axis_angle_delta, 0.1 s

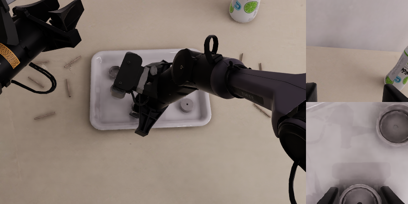R 310 26 19, 7 44 -90, 97 -25 -4, 29. L 383 150 242, 87 -45 -20, -37 -86 34, 51. Camera 6 -1 696, 42 -1 -91, 4 -100 3

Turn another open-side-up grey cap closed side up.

right position: 0.1 0.3 4.3; rotation: 0.53 0.41 -0.75 3.7; gripper: 1.8
left position: 0.0 0.0 0.0; gripper: 5.2
